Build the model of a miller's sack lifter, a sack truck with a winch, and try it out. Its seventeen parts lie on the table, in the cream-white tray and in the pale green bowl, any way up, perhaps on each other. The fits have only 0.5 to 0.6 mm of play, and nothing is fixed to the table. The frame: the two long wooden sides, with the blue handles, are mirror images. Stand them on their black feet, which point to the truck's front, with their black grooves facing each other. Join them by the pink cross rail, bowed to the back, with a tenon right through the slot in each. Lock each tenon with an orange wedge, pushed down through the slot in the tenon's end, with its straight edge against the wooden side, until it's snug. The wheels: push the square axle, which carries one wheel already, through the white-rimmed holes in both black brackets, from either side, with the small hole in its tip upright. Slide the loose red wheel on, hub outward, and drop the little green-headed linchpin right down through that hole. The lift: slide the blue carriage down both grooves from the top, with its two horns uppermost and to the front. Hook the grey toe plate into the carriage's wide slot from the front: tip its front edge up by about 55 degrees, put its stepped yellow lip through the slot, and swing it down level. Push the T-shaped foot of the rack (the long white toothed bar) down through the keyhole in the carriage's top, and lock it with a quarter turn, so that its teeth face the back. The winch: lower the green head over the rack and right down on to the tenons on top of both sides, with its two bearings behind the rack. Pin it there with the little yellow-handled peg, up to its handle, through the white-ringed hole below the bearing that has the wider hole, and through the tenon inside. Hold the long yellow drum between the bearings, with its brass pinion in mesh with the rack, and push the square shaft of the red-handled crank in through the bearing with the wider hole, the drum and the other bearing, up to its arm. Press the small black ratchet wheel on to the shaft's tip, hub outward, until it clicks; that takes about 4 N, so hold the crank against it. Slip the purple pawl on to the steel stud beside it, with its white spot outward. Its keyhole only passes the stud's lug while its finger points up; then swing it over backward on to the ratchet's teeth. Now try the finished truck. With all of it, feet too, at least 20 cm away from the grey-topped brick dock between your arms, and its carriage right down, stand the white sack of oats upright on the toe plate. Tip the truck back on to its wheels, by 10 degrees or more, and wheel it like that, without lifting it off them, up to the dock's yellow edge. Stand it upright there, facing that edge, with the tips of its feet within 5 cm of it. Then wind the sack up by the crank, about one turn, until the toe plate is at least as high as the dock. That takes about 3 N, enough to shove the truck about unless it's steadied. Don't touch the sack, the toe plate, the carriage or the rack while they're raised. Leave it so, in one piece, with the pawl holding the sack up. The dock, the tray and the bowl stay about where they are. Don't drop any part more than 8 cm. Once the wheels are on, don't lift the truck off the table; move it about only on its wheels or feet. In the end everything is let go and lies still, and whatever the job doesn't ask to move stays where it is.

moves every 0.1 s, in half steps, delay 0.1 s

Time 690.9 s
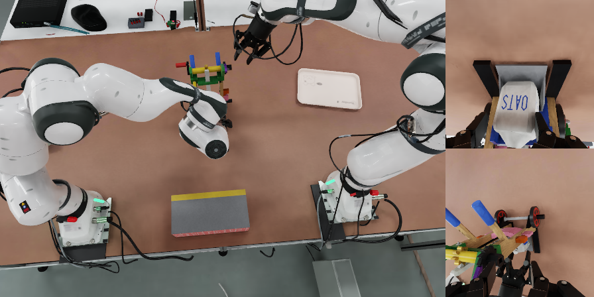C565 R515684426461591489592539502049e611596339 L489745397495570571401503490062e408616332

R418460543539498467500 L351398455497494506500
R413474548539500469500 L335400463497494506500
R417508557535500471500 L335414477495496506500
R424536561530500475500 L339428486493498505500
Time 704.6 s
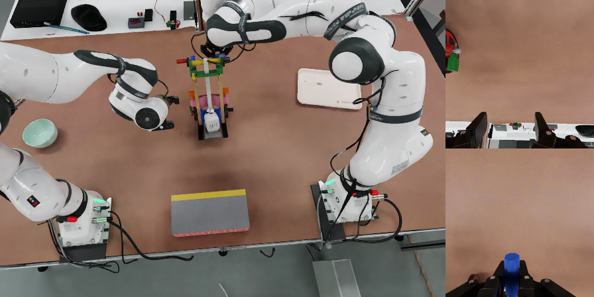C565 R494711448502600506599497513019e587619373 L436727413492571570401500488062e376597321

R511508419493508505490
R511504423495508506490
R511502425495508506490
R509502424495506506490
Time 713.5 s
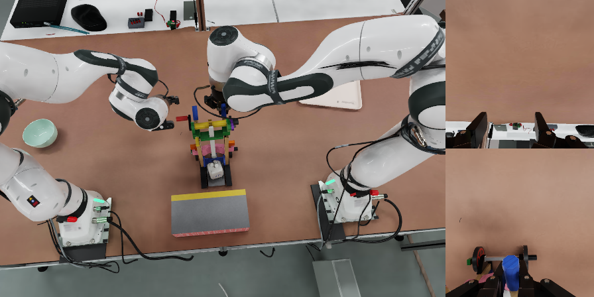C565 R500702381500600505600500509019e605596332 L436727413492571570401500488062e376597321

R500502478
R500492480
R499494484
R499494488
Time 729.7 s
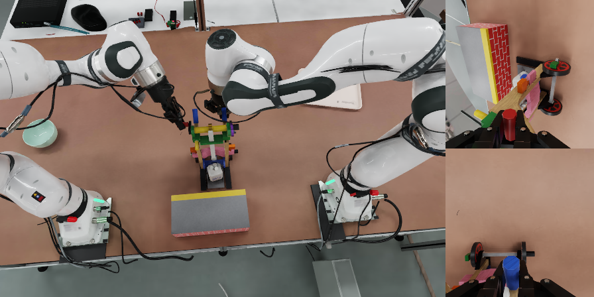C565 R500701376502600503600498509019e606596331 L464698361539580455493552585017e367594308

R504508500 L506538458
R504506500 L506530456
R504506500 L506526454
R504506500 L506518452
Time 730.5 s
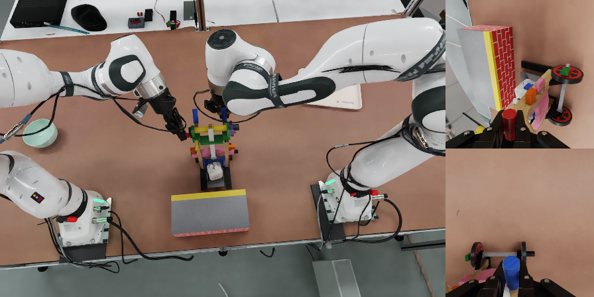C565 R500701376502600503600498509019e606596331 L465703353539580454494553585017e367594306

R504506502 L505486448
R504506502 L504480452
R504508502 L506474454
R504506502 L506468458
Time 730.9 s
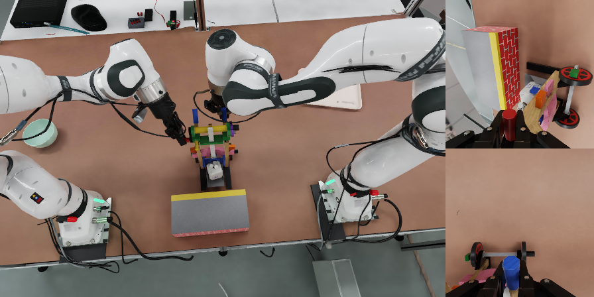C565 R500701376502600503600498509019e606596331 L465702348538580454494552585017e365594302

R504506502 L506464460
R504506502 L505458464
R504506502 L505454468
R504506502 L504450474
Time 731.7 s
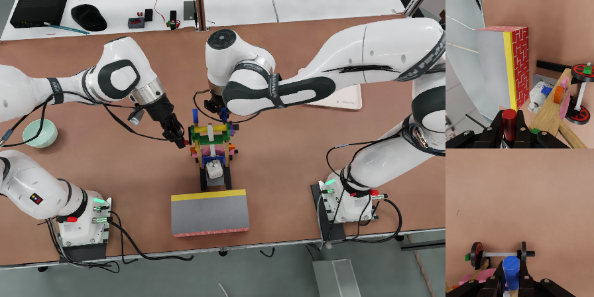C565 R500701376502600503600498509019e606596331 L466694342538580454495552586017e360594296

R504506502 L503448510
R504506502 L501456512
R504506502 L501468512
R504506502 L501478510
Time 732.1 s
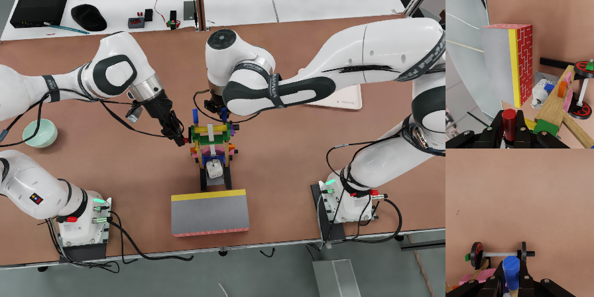C565 R500701376502600503600498509019e606596331 L466690342539579454495552585017e359594294

R504506502 L499482510
R504506502 L499484510
R504506502 L499484510
R504506502 L499486510
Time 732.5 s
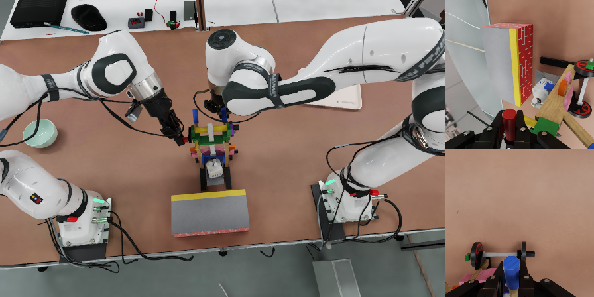C565 R500701376502600503600498509019e606596331 L466689342539579454495552585017e359594294

R504506502 L499490508
R504506502 L499496506
R504506502 L500500504
R504506502
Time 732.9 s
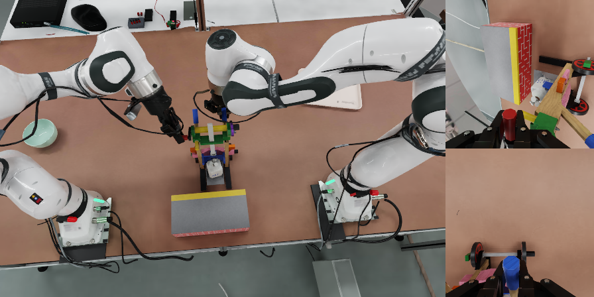C565 R500701376502600503600498509019e606596331 L466687343539580455493551586017e358594293

R504506502
R504506502
R504506502 L498494504
R504506502 L497484508
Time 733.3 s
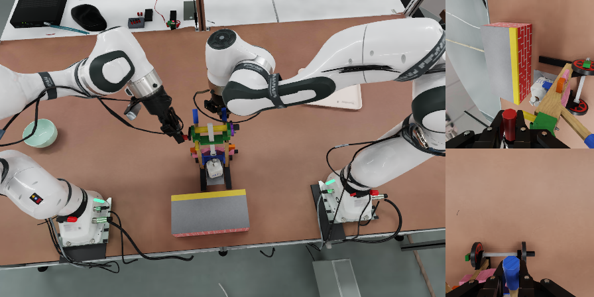C565 R500701376502600503600498509019e606596331 L466687343539580455493551586017e358594293

R504506502 L497478516
R504506502 L496472522
R504506502 L496474526
R504506502 L496480528
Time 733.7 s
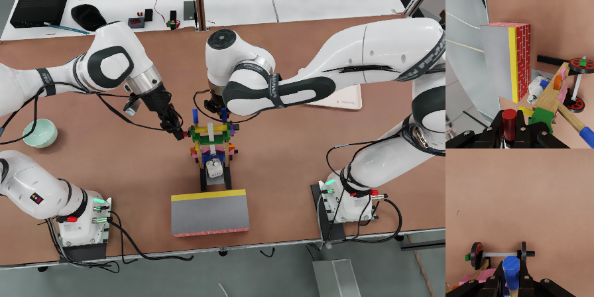C565 R500701376502600503600498509019e606596331 L466684346539581456492550586017e358594293

R504506502 L496486528
R504506502 L498490528
R506506503 L497494530496504500490
R506506503 L497496536494504499490
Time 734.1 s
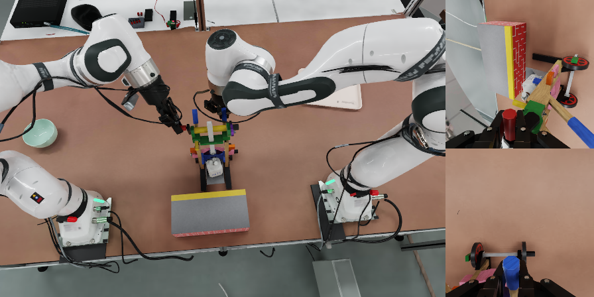C565 R500701376502600503600498509019e606596331 L465682350539582458491549587017e359594294

R506506503 L498500540496504500490
R506506503 L498504542496504498490
R506506503 L498510542496506498490
R506506503 L498516542496506498490
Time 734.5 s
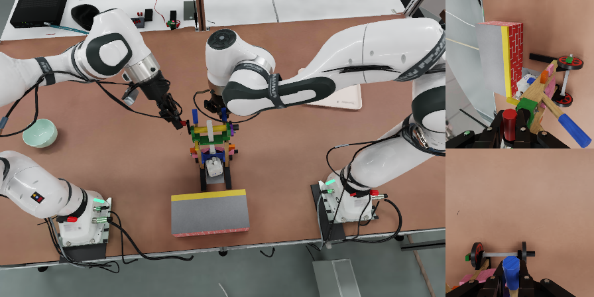C565 R500701376502600503600498509019e606596331 L465682354539582457490550586017e360594297

R506506503 L498520540498506498490
R506506503 L498526540
R506506503 L499532538
R506506503 L499538536
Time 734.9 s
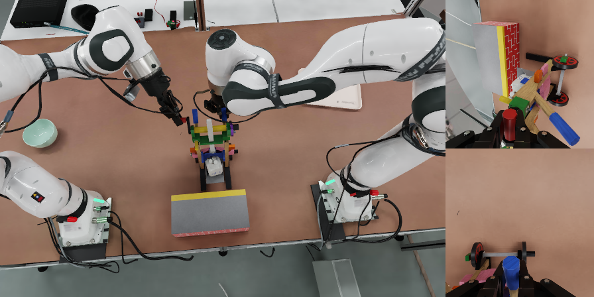C565 R500701376502600503600498509019e606596331 L464683358539581457491550586017e362594300

R506506503 L499544534
R506506503 L499552532
R506506503 L499558528
R506506503 L500562524
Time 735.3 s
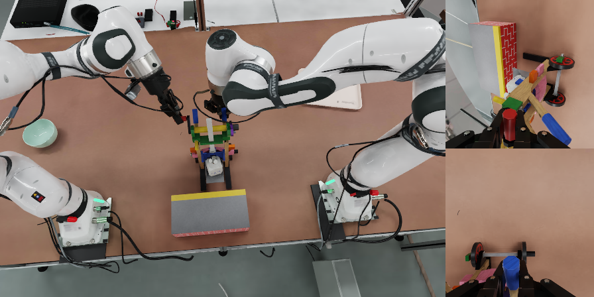C565 R500701376502600503600498509019e606596331 L464686360539581456491551586017e364593303

R506506503 L501564514
R506506503 L501564508
R506506503 L500566498
R506506503 L501568492
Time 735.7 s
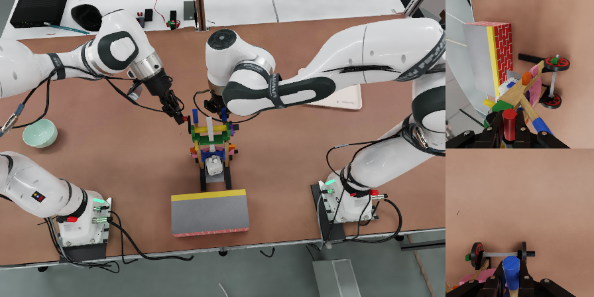C565 R500701376502600503600498509019e606596331 L464690363539581456491551586017e365594305

R506506503 L501570484
R506506503 L502572476
R506506503 L503568468
R506506503 L506564460
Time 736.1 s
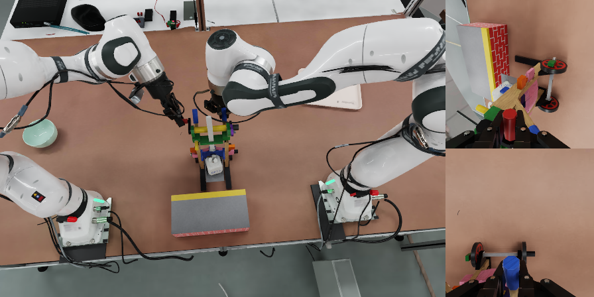C565 R500701376502600503600498509019e606596331 L464695362538582457491550586017e366594306

R506506503 L506558454496504496490
R506506503 L507554448496504496490
R506506503 L506546452494504495490
R506506503 L507540448494504495490
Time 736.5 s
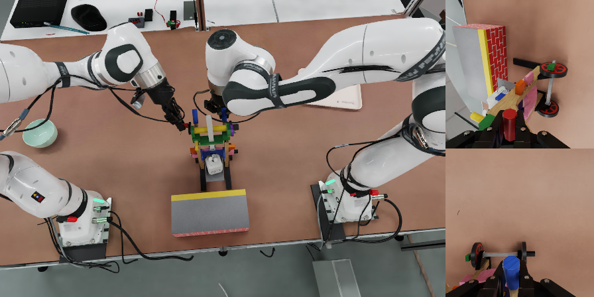C565 R500701376502600503600498509019e606596331 L464699360538582458490549587017e366594306

R506506503 L507534446497504494490
R506506503 L507532444497504494490
R506506503 L507528448497504494490
R506506503 L507522446497504494490
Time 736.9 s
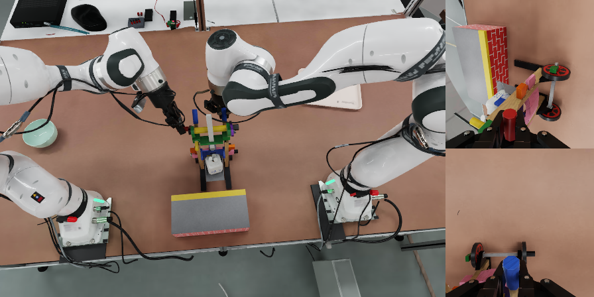C565 R500701376502600503600498509019e606596331 L464701358538582457490549586017e366594306

R506506503 L507518446497504494490
R506506503 L507514444497504494490
R506506503 L507514442497504494490
R506506503 L507512444497504494490
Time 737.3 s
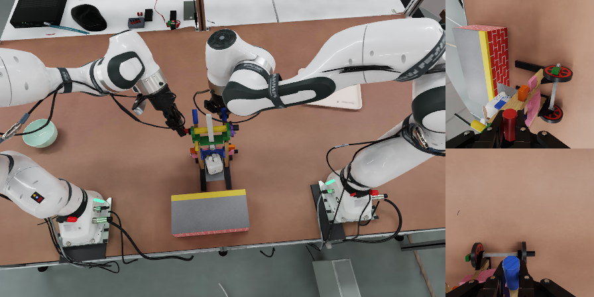C565 R500701376502600503600498509019e606596331 L464702357537582457490549586017e366594305

R506506503 L507512446497504494490
R506506505 L506510450497504494490
R508506505 L506510450495504493490
R508506505 L506510452495504493490
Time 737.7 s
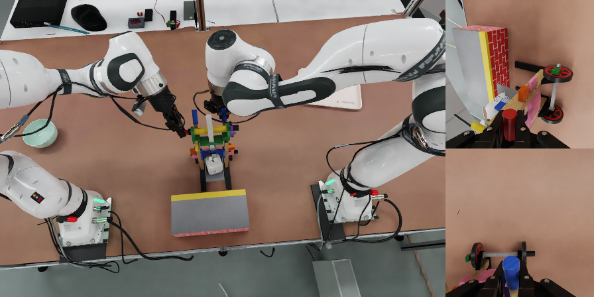C565 R500701375501600503600498509019e606596331 L464702356537583458490549587017e366594305

R508506505 L506510452495504493490
R508506505 L506508458497504494490
R507506507 L504502472499504494490
R507506507 L503500490
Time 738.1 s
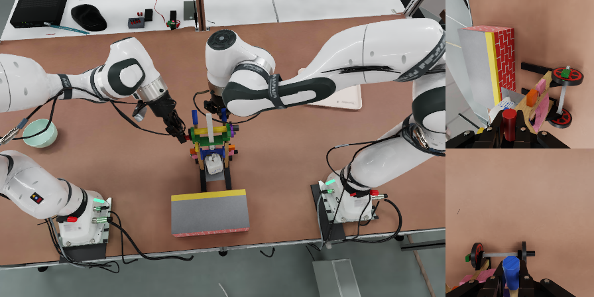C565 R500701375501600503600498509019e606596331 L465703350538581455491551585017e365594304

R507506507
R507506507 L501500508
R507506507 L501500508
R507506507 L501500508
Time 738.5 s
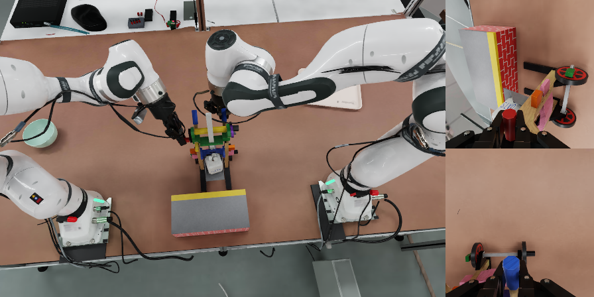C565 R500701375501600503600498509019e606596331 L465703349539581455493551586017e365594302

R507506507 L501500508
R507506507 L501500508
R507506507 L501500508
R507506507 L501500508
R507506507 L501500508
R507506507 L501500508
R507506507 L501500508
R507506507 L501500506
R507506507 L501500506
R507506507 L502500504
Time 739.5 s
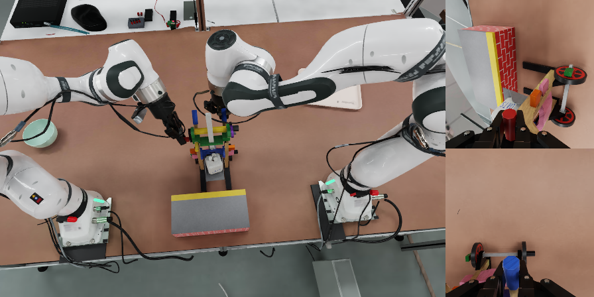C565 R500701375501600503600498509019e606596331 L465703350539581455493551586017e365594302

R507506507 L504500504
R507506507
R507506507
R507506507
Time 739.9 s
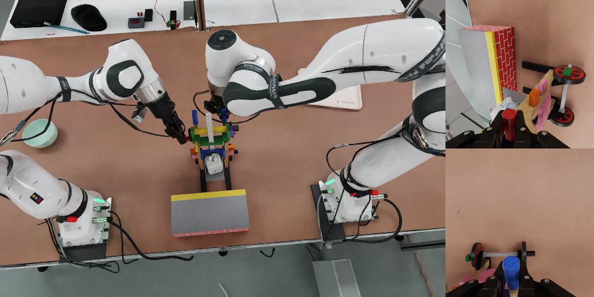C565 R500701375501600503600498509019e606596331 L465703350539580455493551586017e365594303

R507506507
R507506507
R507506507
R505506507 L500500504
R505506507 L497500512
R505506507 L496498520
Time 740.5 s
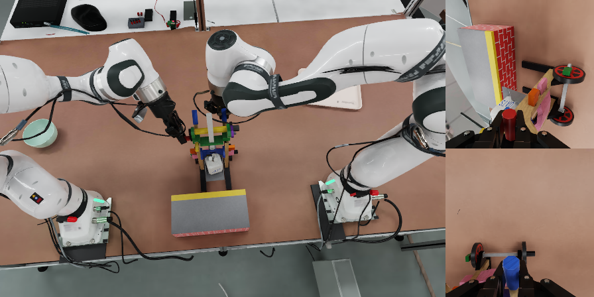C565 R500701375501600503600498509019e606596330 L465703351539580455493551586017e365594303

R505506507 L496496526
R505506507 L495494530
R505506507 L495492532
R505506507 L495488534
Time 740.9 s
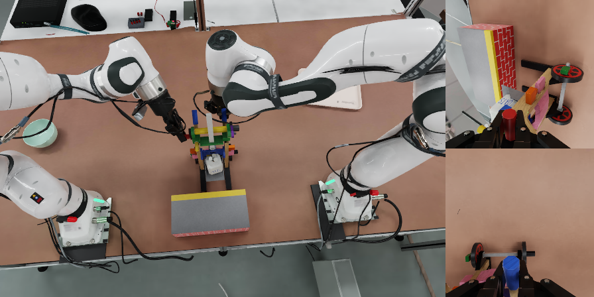C565 R500701375501600503600498509019e606596330 L465703352540579454493552585017e366594305

R505506507 L495484538
R505506507 L495486534
R505506507 L495486532506498503490
R505506507 L495486530506496503521
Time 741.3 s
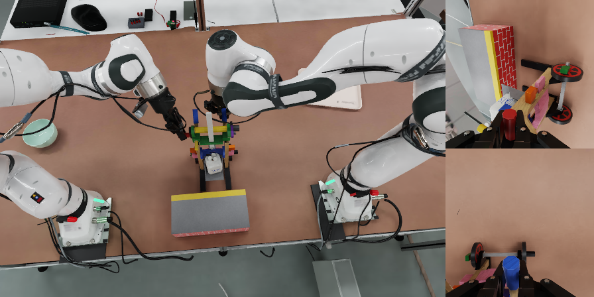C565 R500701375501600503600498509019e606596330 L465702354539579453495553584017e367594306

R506506505 L496486528506496503521
R506506505 L494486528506496503521
R506506505 L492492521506498505510
R506506505 L485504507503498506500
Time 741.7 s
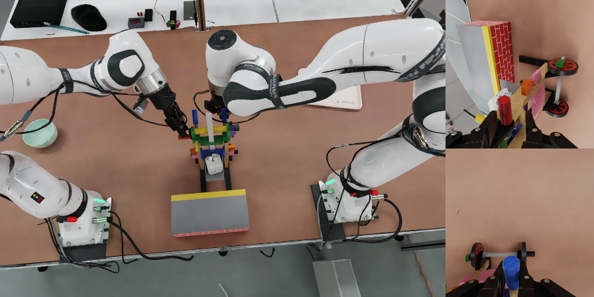C565 R500701375501600503600498509019e606596330 L466700357541579455494552585038e367594307

R506506505 L486510495501500506500
R506506505 L489510491
R506506505 L491508489
R506506505 L493508489
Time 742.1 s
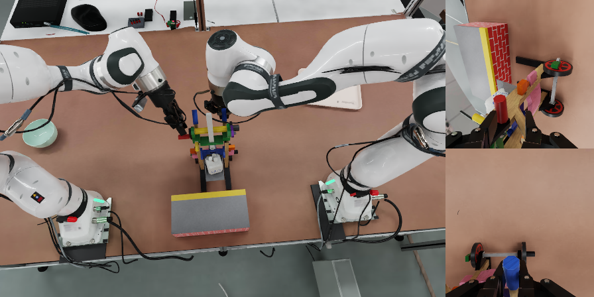C565 R500701375501600503600498509019e606596330 L465700358540580456493551586038e367594307

R506506505 L495506490
R506506505 L497502492
R506506505 L501500494
R506506505 L501500494
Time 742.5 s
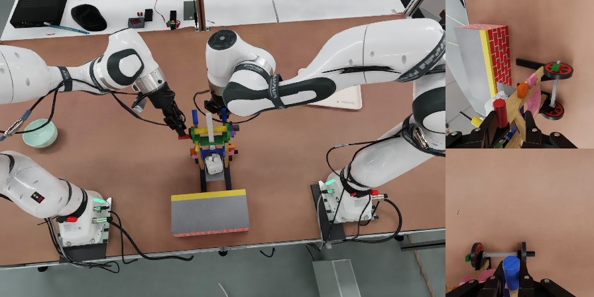C565 R500701375501600503600498509019e606596330 L464701358539580455493551586038e367594307

R506506505 L501500494
R506506505 L498500496
R506506505
R506506505
R506506505 L493484509
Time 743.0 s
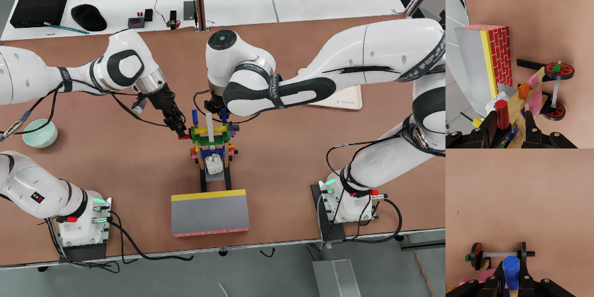C565 R500701375501600503600498509019e606596330 L464701357539581455493551586038e366594306

R506506505 L486470519
R506506505 L479454528
R506506505 L475442534
R506506505 L473436538
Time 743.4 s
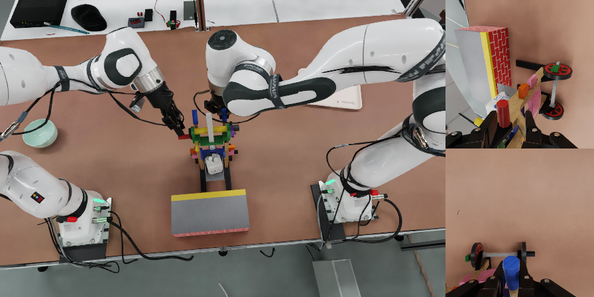C565 R500701375501600503600498509019e606596330 L463699358539581456493550586038e365594305

R505506507 L475436538
R505506507 L483452531
R506506505 L492468523
R506506505 L497482516
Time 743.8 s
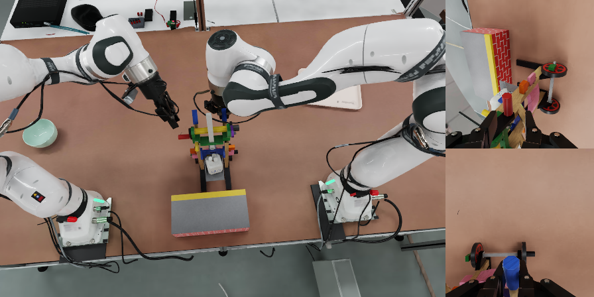C565 R500701375501600503600498509019e606596330 L459692361539581457493549587038e363593302

R505506507 L499488514
R506506505 L499488514
R505506507 L499488514
R506506505 L501490514
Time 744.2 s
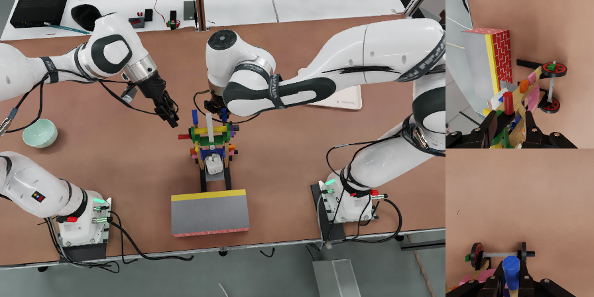C565 R500701375501600503600498509019e606596330 L459691362539581457493550587038e363593302

R505506507 L501494512
R505506507 L503500508
R506506505 L506504505
R505506507 L506506503
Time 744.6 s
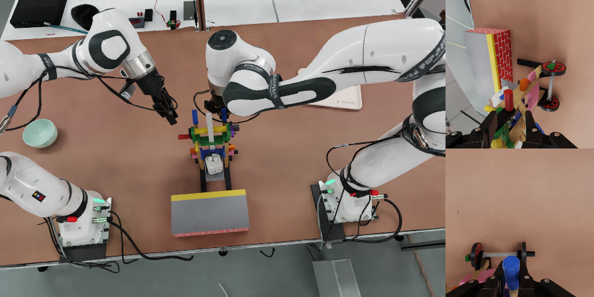C565 R500701375501600503600498509019e606596330 L458689363539581456493550586038e363593303

R505506507 L504506500
R505506507 L504504500
R505506507
R505506507
